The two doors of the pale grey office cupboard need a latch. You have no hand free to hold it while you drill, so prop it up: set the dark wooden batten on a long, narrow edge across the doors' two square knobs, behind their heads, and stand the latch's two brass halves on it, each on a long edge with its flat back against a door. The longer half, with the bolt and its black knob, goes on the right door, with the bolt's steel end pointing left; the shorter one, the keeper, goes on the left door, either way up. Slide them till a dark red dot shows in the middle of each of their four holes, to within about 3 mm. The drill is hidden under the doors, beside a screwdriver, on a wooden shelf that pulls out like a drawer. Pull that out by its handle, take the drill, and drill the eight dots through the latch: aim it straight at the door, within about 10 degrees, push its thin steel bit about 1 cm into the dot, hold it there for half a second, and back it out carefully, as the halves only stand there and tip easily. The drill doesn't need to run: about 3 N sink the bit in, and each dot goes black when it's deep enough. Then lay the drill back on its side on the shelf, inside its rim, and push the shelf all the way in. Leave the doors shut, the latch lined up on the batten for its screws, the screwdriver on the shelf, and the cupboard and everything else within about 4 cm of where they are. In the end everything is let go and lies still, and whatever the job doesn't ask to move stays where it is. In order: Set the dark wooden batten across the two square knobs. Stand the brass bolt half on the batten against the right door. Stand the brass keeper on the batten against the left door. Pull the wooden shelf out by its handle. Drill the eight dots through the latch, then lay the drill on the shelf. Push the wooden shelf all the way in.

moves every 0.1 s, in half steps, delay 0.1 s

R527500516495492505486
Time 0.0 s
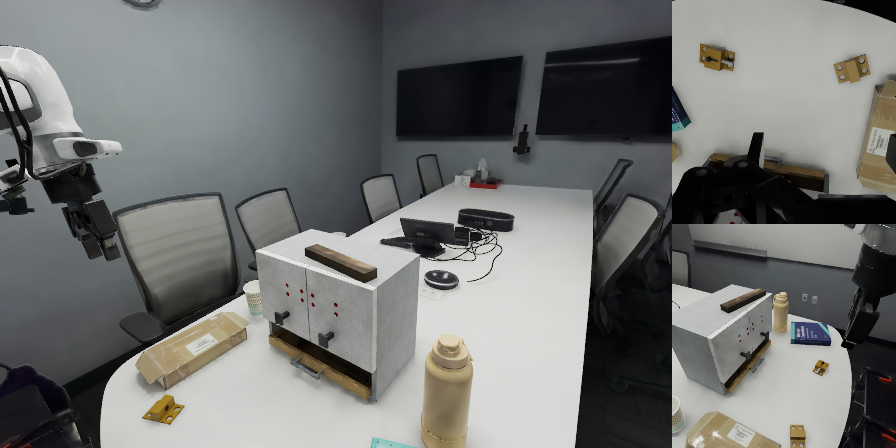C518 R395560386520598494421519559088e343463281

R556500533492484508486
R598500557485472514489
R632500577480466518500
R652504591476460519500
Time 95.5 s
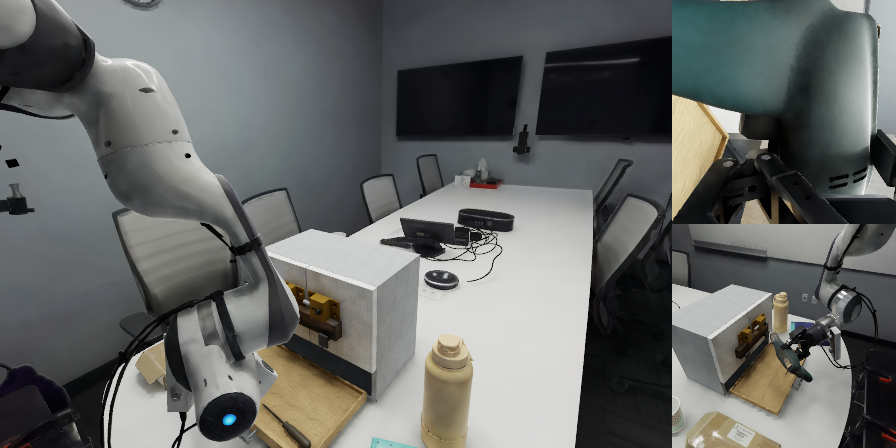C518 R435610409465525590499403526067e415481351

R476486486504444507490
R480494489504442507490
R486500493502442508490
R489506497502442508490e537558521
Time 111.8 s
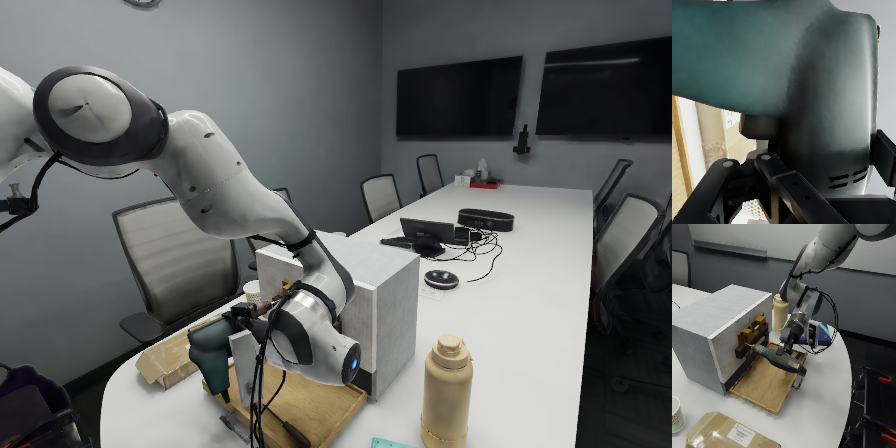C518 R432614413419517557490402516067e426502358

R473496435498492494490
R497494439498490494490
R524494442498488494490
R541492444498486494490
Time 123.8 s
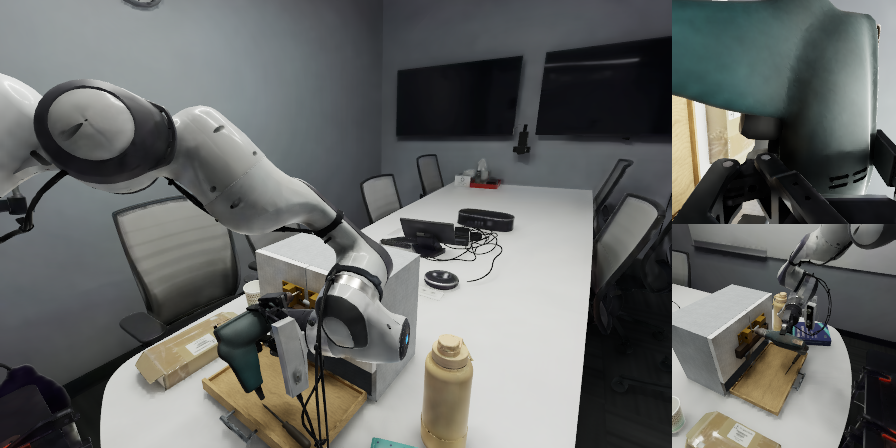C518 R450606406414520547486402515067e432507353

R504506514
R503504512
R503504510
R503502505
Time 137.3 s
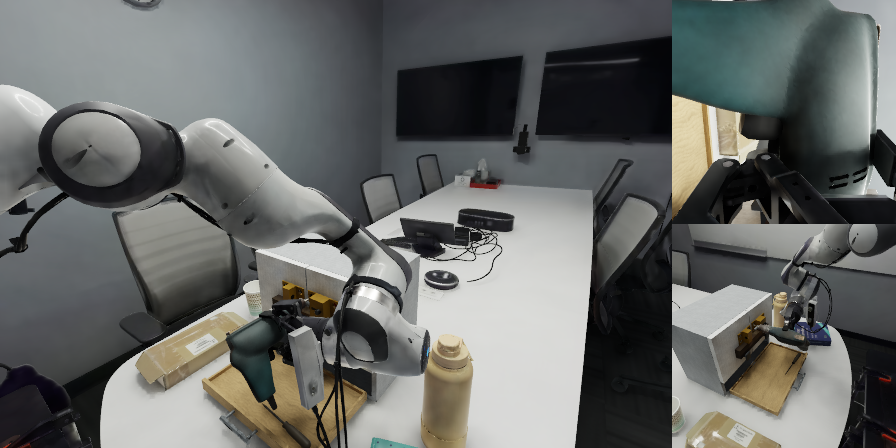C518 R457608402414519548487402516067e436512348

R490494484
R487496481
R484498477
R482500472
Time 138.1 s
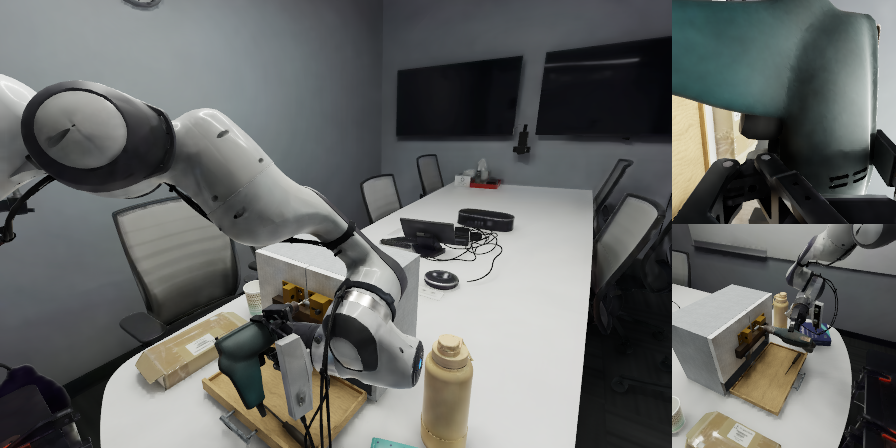C518 R453607397415518550488402515067e435507347

R463516454497494497490
R473526466497494497490
R485536481497494497490
R493542489499494496490
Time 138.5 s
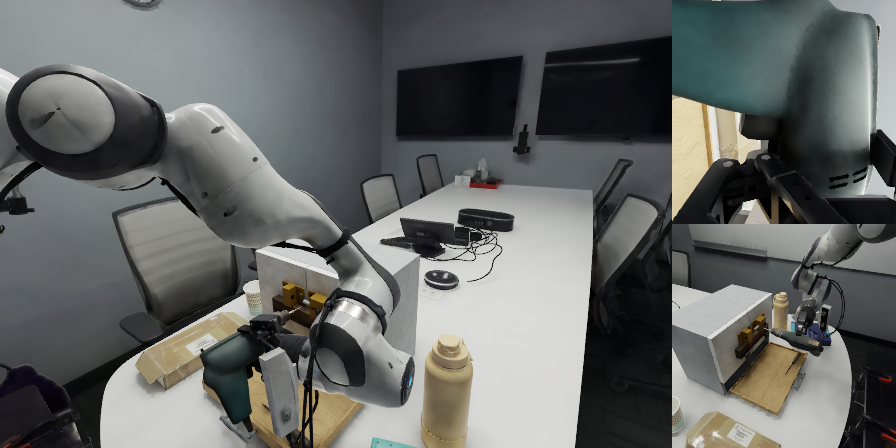C518 R449609391416518551488402515067e434504346

R501538498499492498490
R508534506499492498490
R516530512498492499490
R522526519499492498490
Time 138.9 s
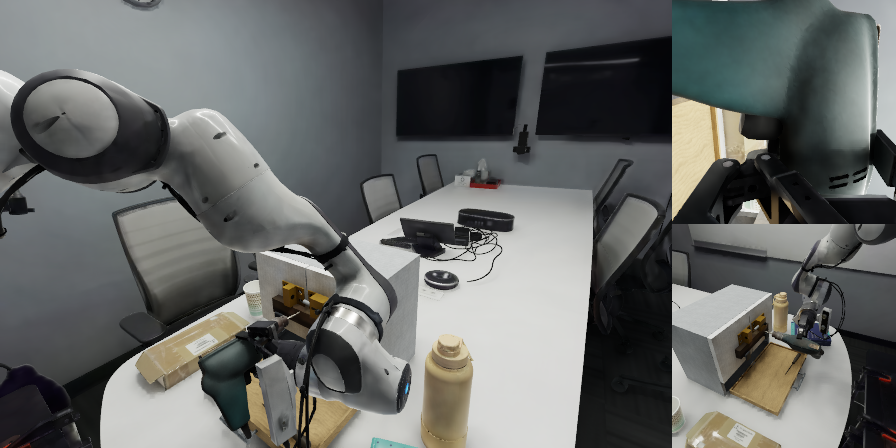C518 R448612391416519550487402515067e435505347

R521520515498494501490e513534501
R518518512498494501490e512532499
R512516507
R513516501
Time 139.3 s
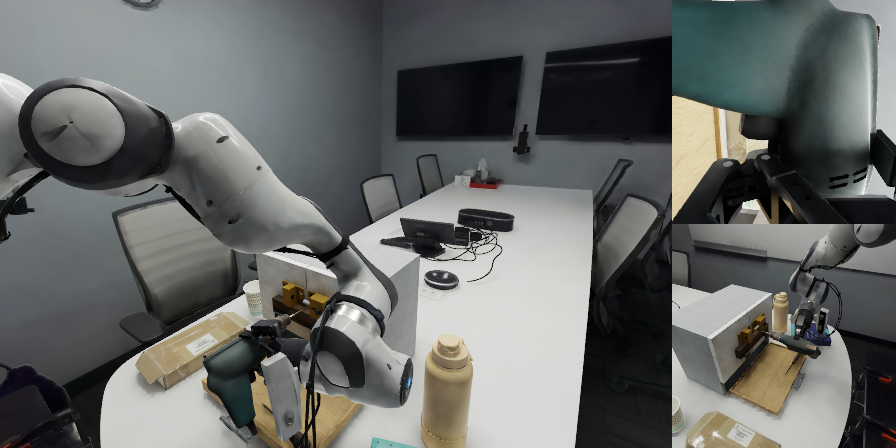C518 R449613393415520550486402514067e435507347

R512516497497496503490
R511516495497496503490
R509514496
R507508496
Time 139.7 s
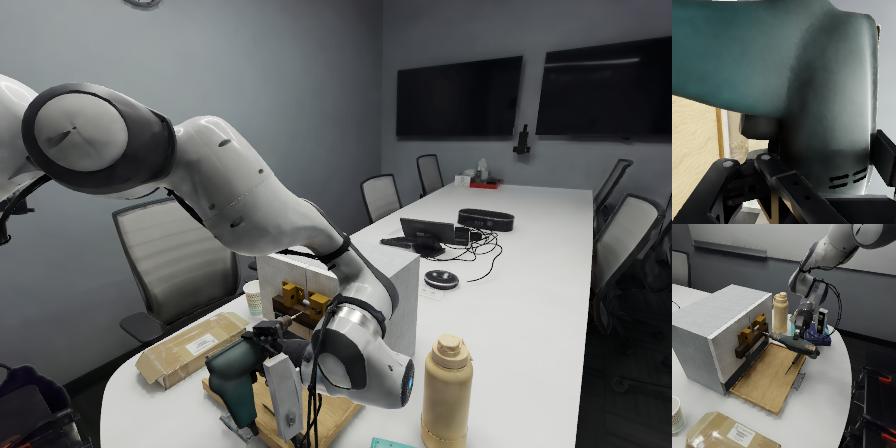C518 R450615393415520550486402515067e436508347

R504502499
R500494500
R498490501
R498490499
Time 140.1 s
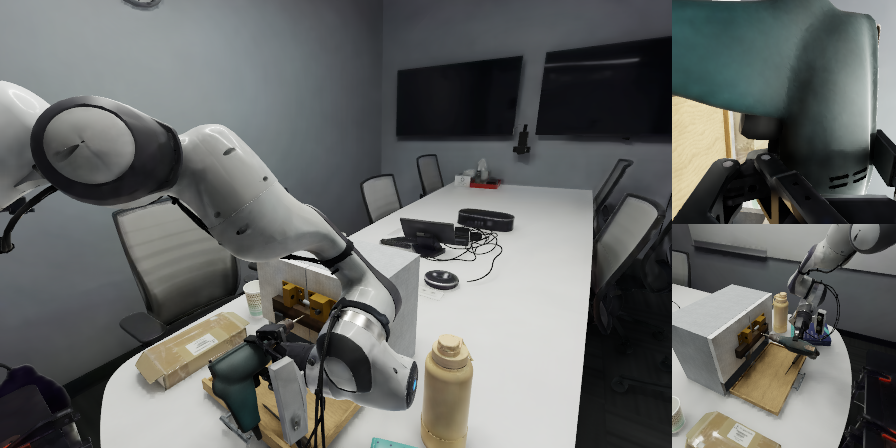C518 R451616393415520548486402516067e437511347

R498494499
R498496499
hold
hold
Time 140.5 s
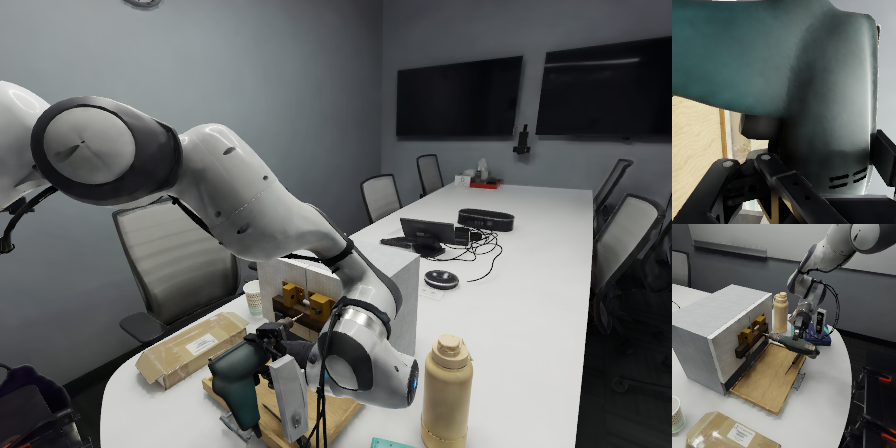C518 R451615393414519547486402515067e437511347

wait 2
R501498502
R503498505
R506498509
R509498512
R510498516
R513498519
R514498521
R514500523
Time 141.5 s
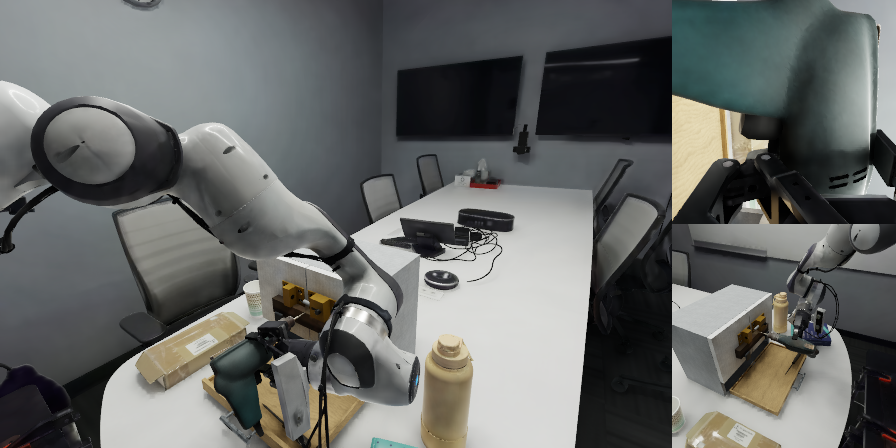C518 R452615394414520547486402516067e437511347

R514502523
R514504523
R514504523
R514504523
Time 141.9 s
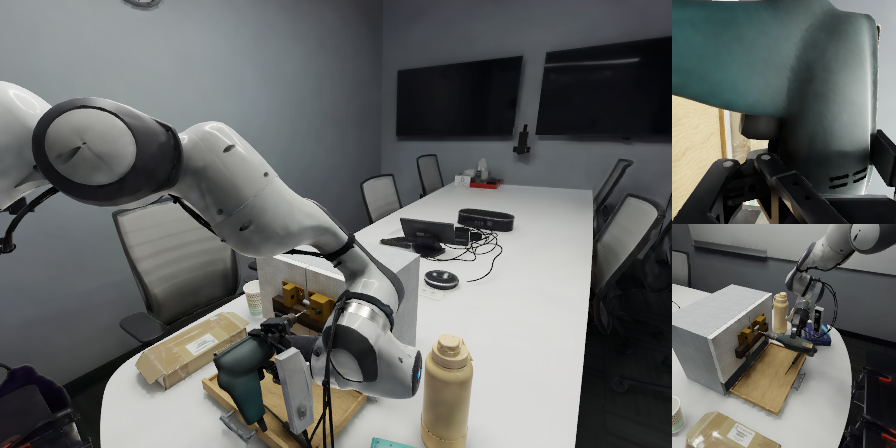C518 R453614395414520547486402516067e437511347

R514504521
R514504521
R514502521
R514502521
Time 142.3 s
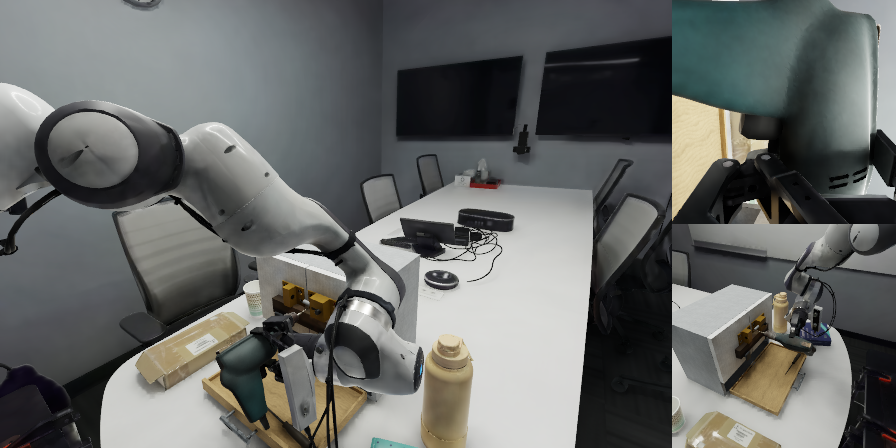C518 R454614396414521546485402516067e437511347

R512502522
R512502522
R511504520
R509504518
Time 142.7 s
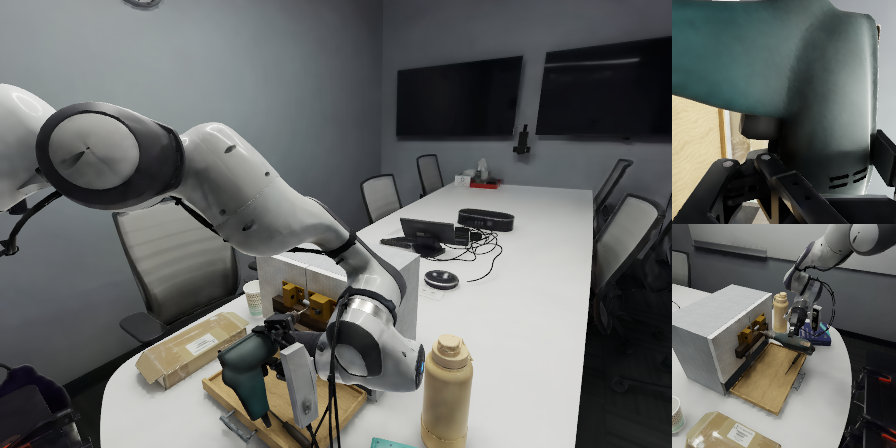C518 R454614397414521546485402516067e437512347

R508504516
R508504516
R508504516
R508504514
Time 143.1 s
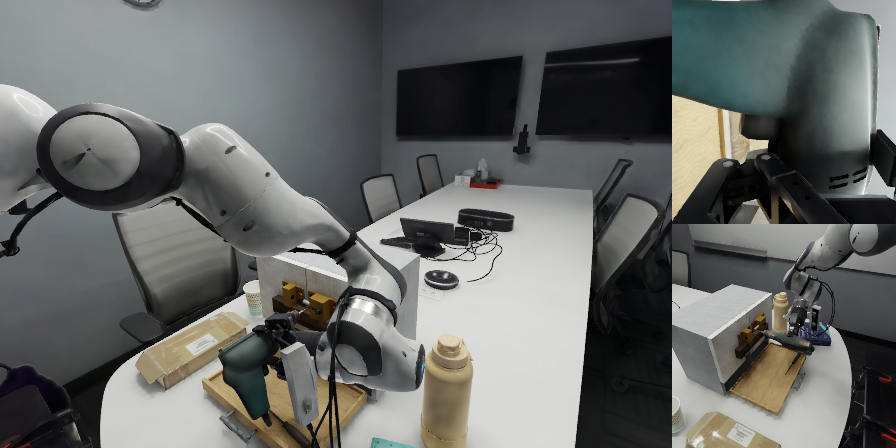C518 R455614398414520547486402516067e437512347

R504504509
R503502505
hold
hold
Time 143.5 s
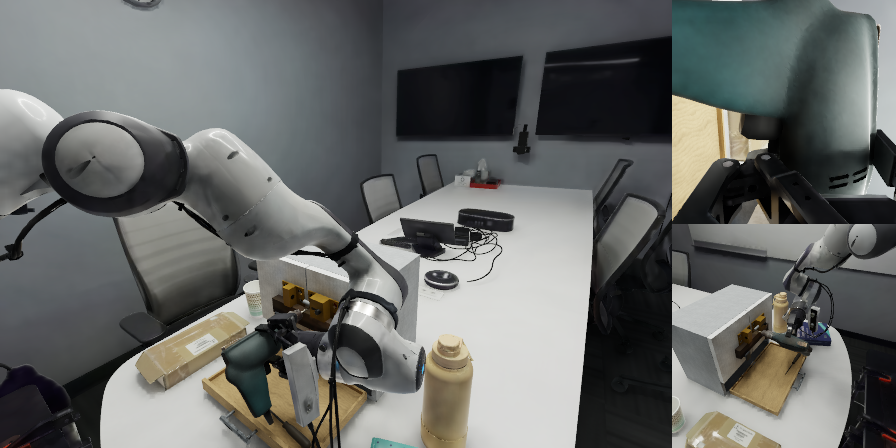C518 R455614399414519548486402515067e437514347

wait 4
R501500502
R503500503
R504500507
R506500509
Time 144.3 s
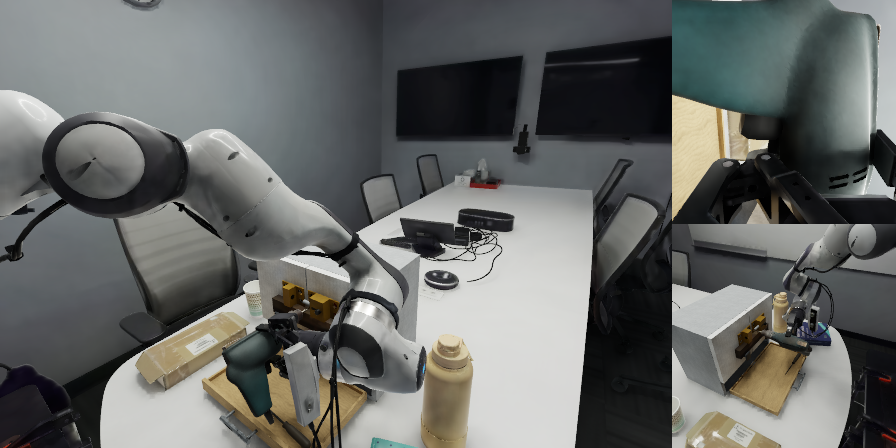C518 R456614399414519548487402515067e437514347

R509500510
R511502512
R512502513
R515504517
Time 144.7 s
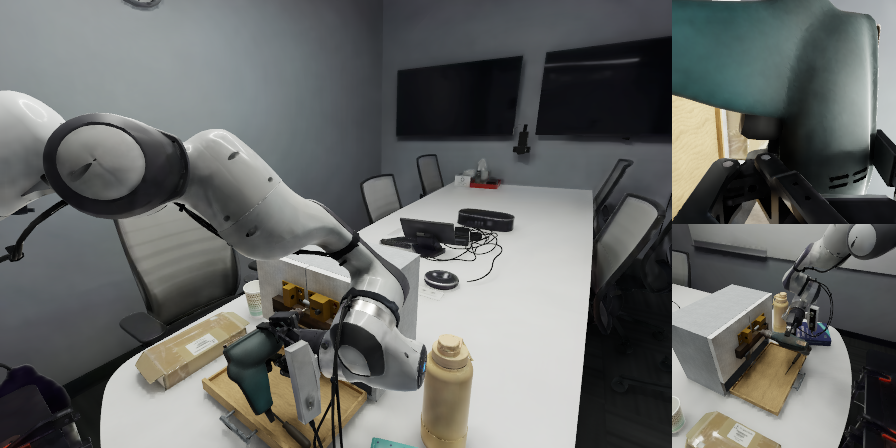C518 R456614400414519548487402516067e438514347

R515504517
R515504517
R512504515
R512504513
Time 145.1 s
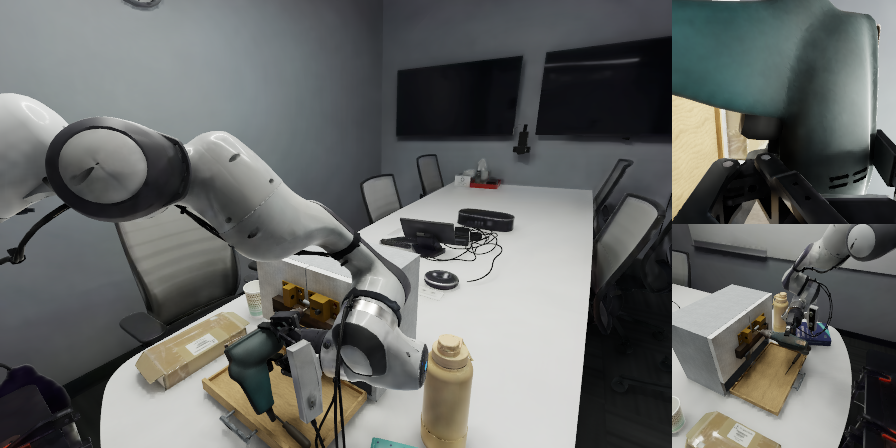C518 R456614400414519547487402515067e438515347

R510504514
R510504514
R509504512
R507504511
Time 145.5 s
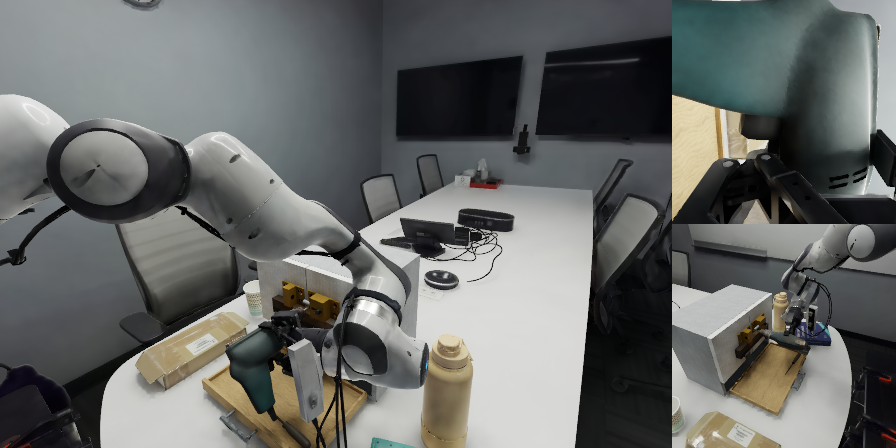C518 R457614401414519547487402515067e438516347

R506504509
R503504505
R502502501
hold
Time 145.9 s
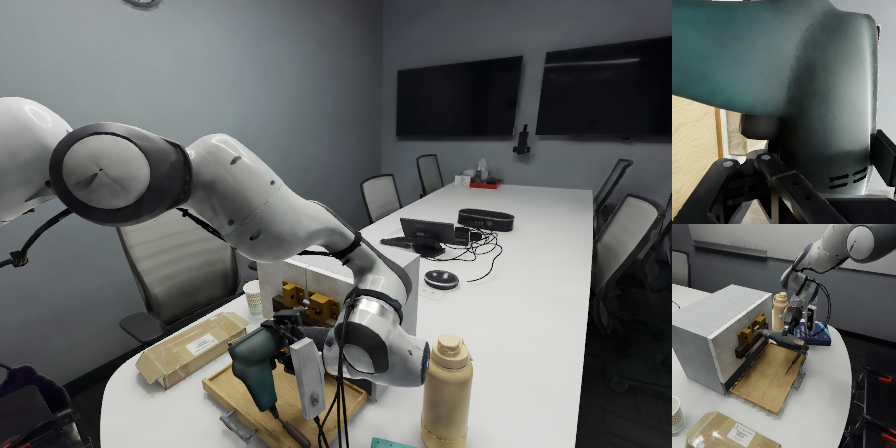C518 R458614402414519547487402515067e438516347

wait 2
R497502495
R494500491
R491500488
R488500487
R488500487
R488498487
R488496487
R486496487
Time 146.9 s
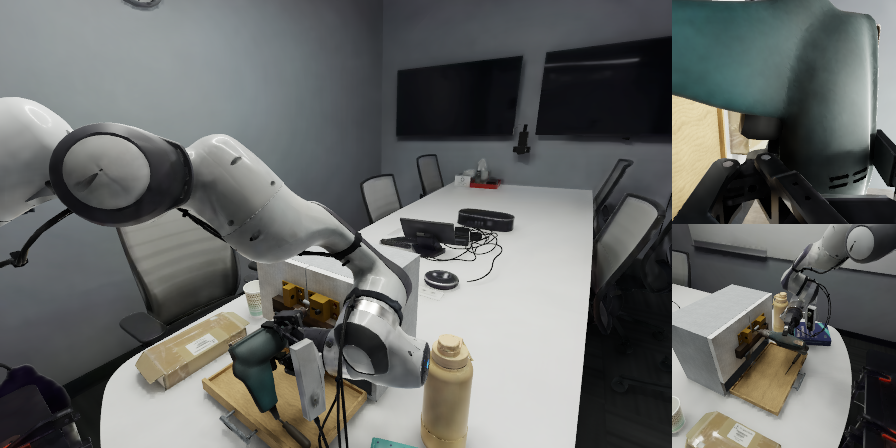C518 R458614402414519548487402516067e438516347

R486494487
R488494487
R485494483
R484494479
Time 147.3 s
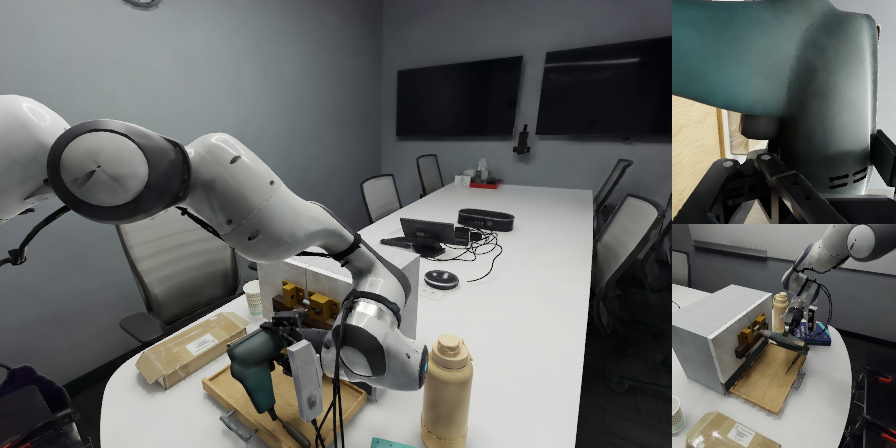C518 R457614401415519549487402516067e438515347

R481496474
R480498470
R471498458
R462498448
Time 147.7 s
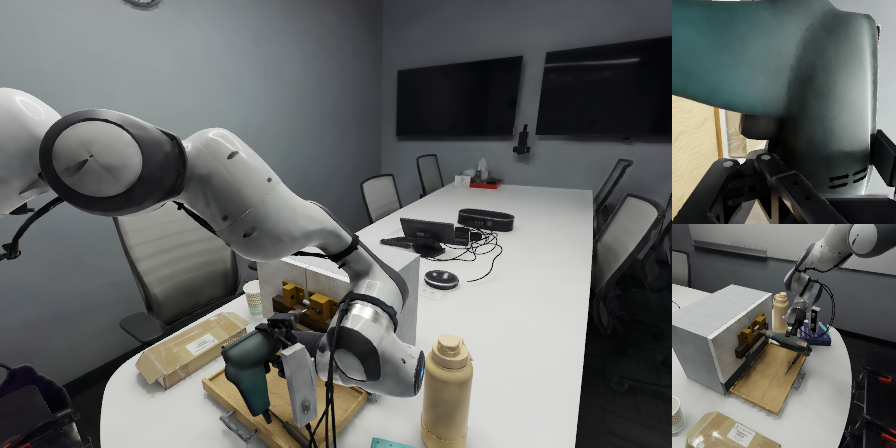C518 R455614399415518550488402515067e437513347

R453498438499494498490
R447498433498494499490
R464496435498494499490
R482496439497494497490
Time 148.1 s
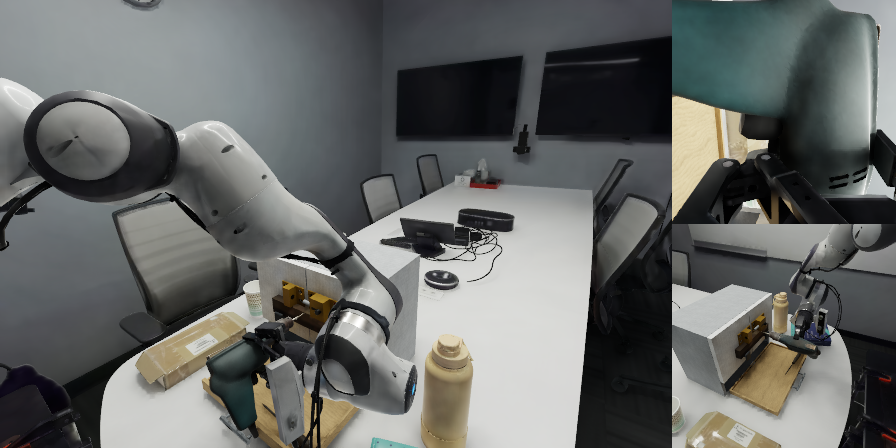C518 R450614392415518550488402515067e437509346

R510494442499494496490
R533494444499494496490
R548494444499494498490
R555494442500494500490
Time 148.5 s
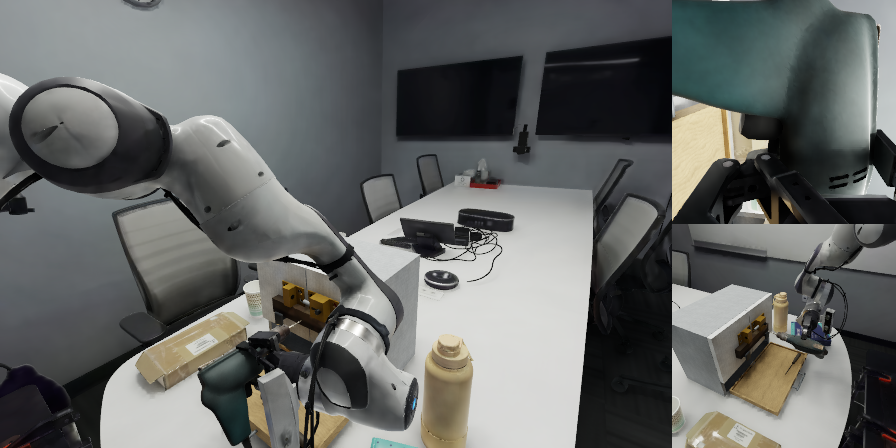C518 R450614385416519550487402516067e437507344

R558494446501492502490e527538462
R557498450501490502490e530548463
R548502471501490504490
R542506493500490506490
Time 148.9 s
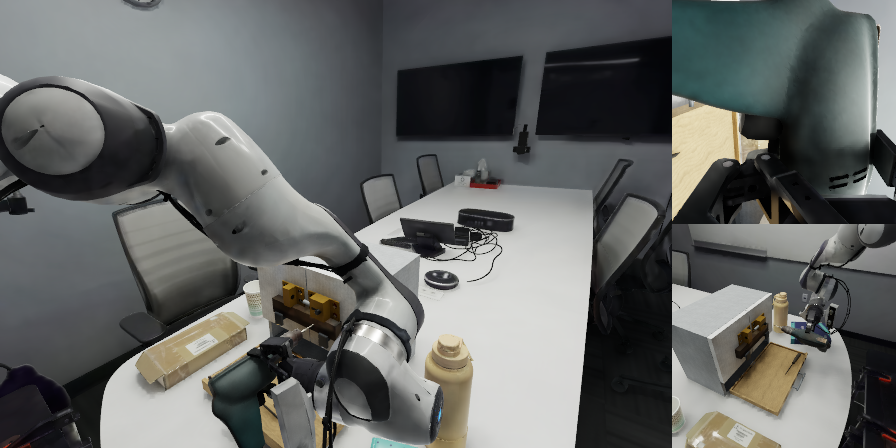C518 R458613378417522552484403516067e439508339

R534506512500490506490
R528508522498488507490
R527506526498490507490
R528506528498490509490
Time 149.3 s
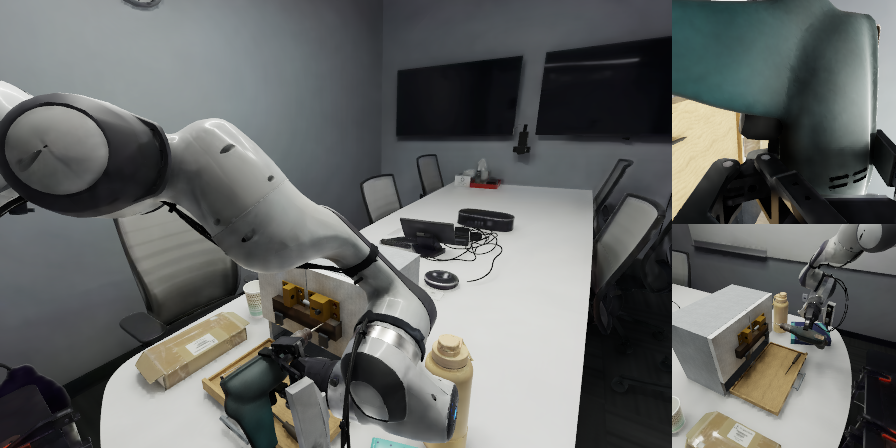C518 R462613379417522551484403516067e441511338

R530504527500492508490
R532504529500494508490
R531504525500494508490
R529504524500496508490
